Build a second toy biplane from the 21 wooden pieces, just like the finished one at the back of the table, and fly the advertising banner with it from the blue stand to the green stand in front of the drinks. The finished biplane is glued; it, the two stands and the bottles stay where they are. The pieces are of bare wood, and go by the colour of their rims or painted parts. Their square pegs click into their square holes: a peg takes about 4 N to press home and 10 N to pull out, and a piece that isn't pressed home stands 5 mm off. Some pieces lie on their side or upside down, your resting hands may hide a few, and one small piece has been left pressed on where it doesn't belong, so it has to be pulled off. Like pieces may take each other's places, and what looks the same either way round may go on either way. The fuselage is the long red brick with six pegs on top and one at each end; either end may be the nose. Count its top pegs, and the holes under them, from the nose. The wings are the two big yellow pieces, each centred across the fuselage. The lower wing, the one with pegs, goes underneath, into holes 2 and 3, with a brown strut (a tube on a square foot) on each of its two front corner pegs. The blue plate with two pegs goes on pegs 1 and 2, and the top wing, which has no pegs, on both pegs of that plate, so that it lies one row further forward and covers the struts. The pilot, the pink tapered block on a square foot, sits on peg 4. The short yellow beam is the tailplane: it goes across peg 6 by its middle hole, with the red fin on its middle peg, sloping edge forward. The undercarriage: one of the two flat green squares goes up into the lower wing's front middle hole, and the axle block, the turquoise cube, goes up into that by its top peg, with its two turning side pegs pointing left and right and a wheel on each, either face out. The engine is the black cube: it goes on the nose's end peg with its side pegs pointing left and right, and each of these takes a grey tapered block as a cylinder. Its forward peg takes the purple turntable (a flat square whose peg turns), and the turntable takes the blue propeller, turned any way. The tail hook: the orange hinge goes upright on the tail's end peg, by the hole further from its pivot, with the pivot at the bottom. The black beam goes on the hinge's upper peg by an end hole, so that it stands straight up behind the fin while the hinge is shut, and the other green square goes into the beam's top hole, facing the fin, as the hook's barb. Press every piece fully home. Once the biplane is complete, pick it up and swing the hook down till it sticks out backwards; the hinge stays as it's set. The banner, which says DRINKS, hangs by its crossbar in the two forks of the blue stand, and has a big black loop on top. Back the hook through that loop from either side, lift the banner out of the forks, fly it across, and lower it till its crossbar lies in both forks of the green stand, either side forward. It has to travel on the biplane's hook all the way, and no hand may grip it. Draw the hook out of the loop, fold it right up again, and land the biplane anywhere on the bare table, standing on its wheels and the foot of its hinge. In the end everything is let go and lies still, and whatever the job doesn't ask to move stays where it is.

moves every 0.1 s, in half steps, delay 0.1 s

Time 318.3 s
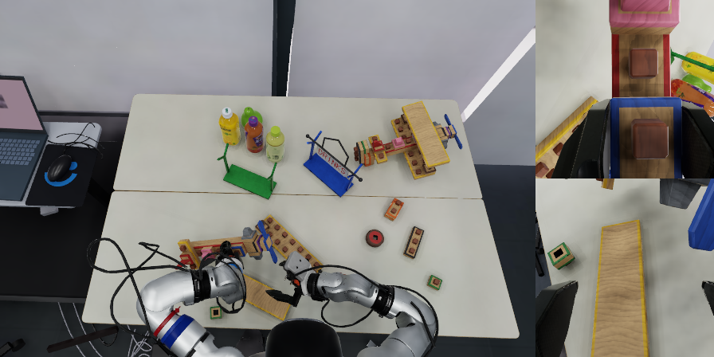C563 R495736292418550529545524586081e577707268 L472731318486565574469426559031e445677275

R464546473516500476500e453538508
R466540476515500479500
R477532481512500481500
R490526487506500487500
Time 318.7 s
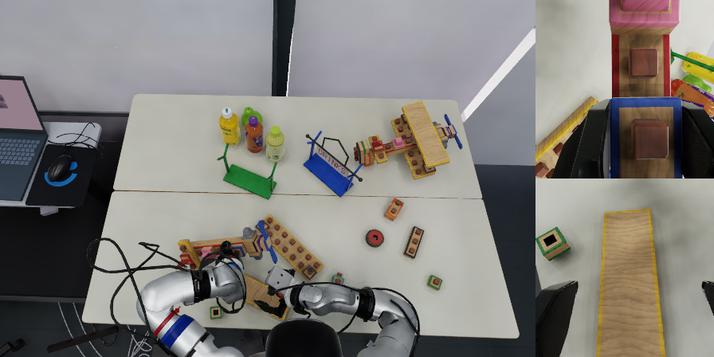C563 R488742289424555533546511588081e570712269 L472731318486565574469426559031e445677275

R492522491505500490500
R490520495506500491500
R487520494505498490500
R488520496505498490500
